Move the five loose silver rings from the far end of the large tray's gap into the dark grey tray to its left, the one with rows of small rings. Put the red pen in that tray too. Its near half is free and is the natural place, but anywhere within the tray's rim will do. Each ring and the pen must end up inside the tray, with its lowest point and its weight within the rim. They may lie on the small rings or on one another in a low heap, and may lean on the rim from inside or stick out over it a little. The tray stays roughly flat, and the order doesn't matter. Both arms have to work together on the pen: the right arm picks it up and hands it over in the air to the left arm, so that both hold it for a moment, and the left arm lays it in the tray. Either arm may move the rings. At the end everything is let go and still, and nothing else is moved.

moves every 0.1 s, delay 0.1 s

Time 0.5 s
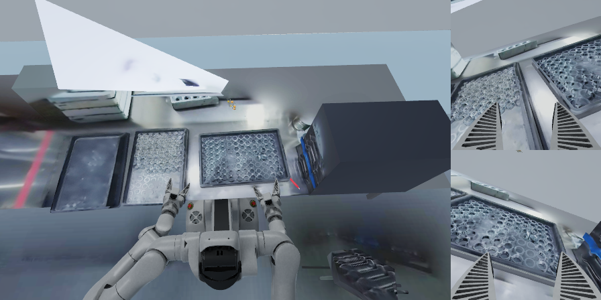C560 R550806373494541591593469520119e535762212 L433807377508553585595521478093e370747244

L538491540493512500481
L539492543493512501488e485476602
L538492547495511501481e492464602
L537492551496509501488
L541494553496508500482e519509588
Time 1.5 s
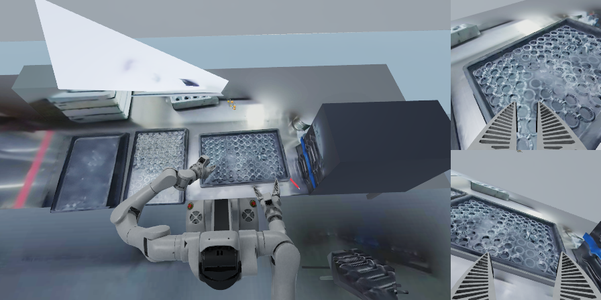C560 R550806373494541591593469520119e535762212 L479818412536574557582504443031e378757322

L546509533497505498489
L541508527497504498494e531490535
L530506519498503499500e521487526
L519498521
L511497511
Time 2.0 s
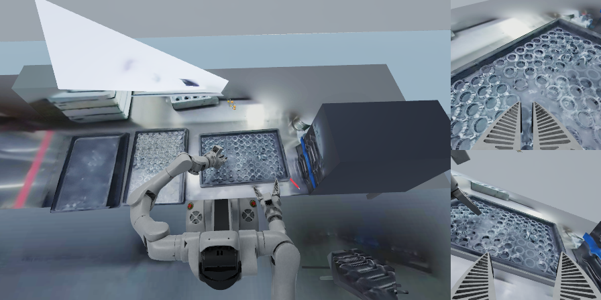C560 R550806373494541591593469520119e535762212 L495824425540576551579500438019e391756338

L506498503
L502498501
hold
hold
hold
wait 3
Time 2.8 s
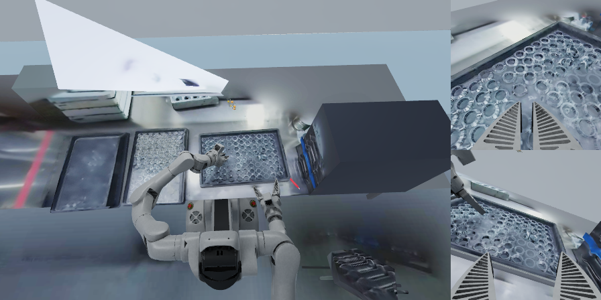C560 R550806373494541591593469520119e535762212 L497823425541576551579500438019e394756340

hold
L505502506
L509504512
L514505517
L517505520
L517505518
L515506516
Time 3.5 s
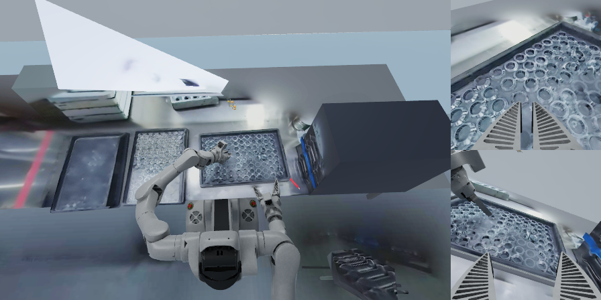C560 R550806373494541591593469520119e535762212 L502827432540576551579500438019e399755344

L511508511e510494508
L507508508e507495506
L504505507
L503507504
L503508502
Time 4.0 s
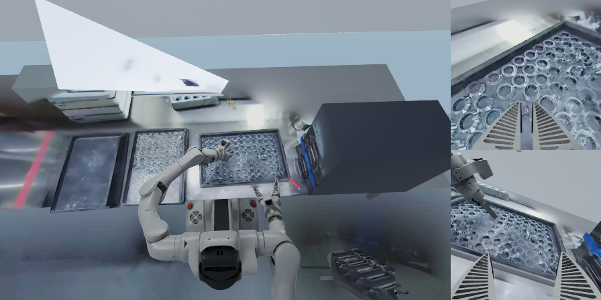C560 R550806373494541591593469520119e535762212 L506831437541576551579500438019e404754347

L502508502
L501506501500500500481
L501503499500500500481
L501502499500500500495
L500502498500500500495
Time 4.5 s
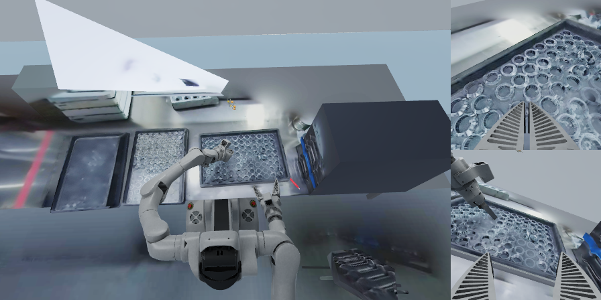C560 R550806373494541591593469520119e535762212 L506833438541575552579500438006e405754347

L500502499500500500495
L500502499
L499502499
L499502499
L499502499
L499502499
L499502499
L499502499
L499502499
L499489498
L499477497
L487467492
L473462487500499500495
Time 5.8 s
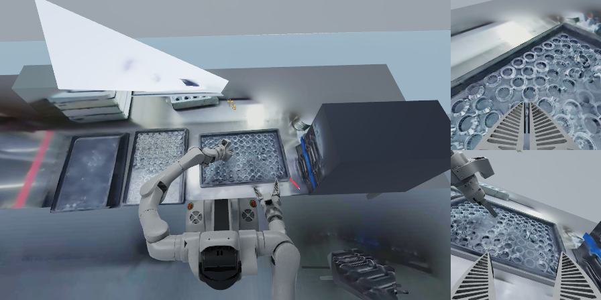C560 R550806373494541591593469520119e535762212 L506827437541575551579499438006e403753346

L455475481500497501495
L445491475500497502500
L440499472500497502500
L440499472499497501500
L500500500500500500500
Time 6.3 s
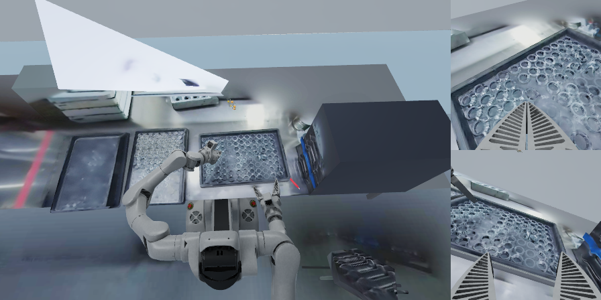C560 R550806373494541591593469520119e535762212 L484816426539575554581500442000e386751336

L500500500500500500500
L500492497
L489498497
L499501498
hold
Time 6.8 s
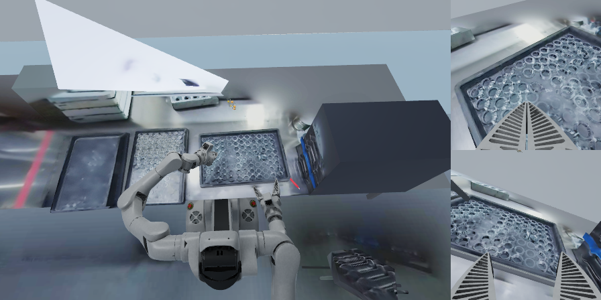C560 R550806373494541591593469520119e535762212 L481816425538575554582500442000e383751333

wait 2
L508502502500498500514
L515505505500495500507
L527508507499492499508
L533509509499491499500
L537509510499491499509e537510522
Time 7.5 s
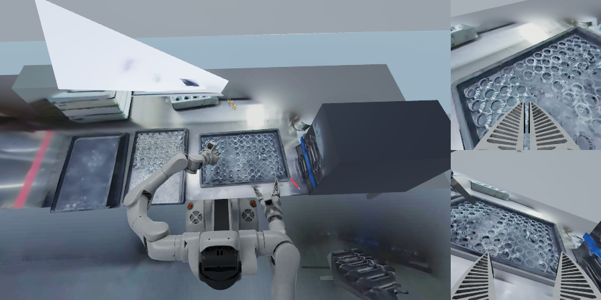C560 R550806373494541591593469520119e535762212 L487819427533575557586500450007e389754337

L538508511500490500508e539507521
L531507514501492500508
L527509512500494499505
L515512511500497499500
L507508515
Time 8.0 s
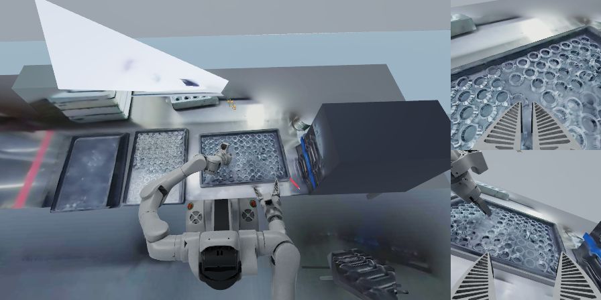C560 R550806373494541591593469520119e535762212 L501827432525576559592500461018e404757345

L503509510
L503510505
L503508504
L502508502
L502507502
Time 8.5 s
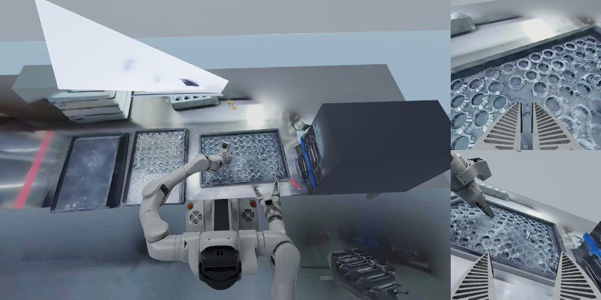C560 R550806373494541591593469520119e535762212 L502831436525576560593499462018e406757347

L502508502
L501506500500500501482
L500504499500500501482
L500502499500500500495
L500502499500500500495
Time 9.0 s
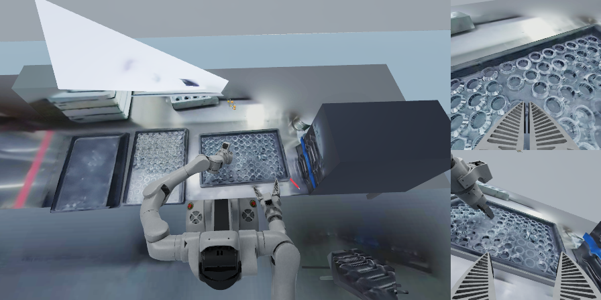C560 R550806373494541591593469520119e535762212 L503833436525575561593500462005e407757347

L500502499500500500495e500496502
L500502499e500496502
L499502499
L499502498
L499502498
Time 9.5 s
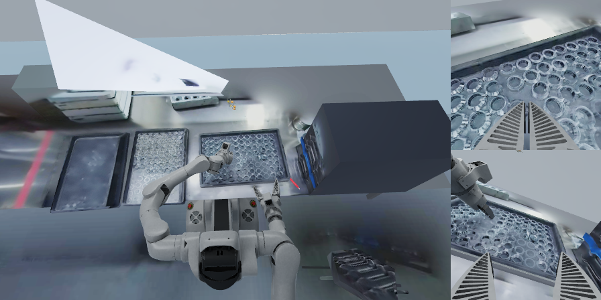C560 R550806373494541591593469520119e535762212 L503833436525575561593499463005e407756347

L500502499
L500502499
L500502499
L500502499
L500491499
L501479498
L489466495
L478460490501502501495
L459472484
L447483482501502501495e449478478
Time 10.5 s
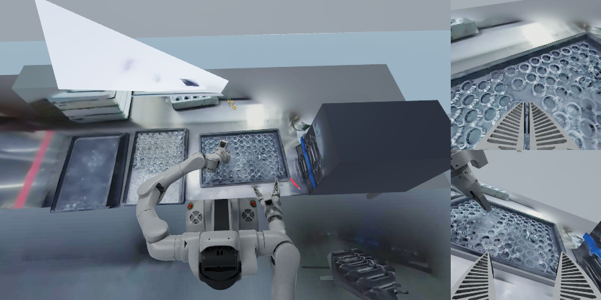C560 R550806373494541591593469520119e535762212 L496820430526576560592499461005e397751344

L440490480
L440491479500501501495
L441496475500502501495
L440498474500502502495
L438503473499502502495
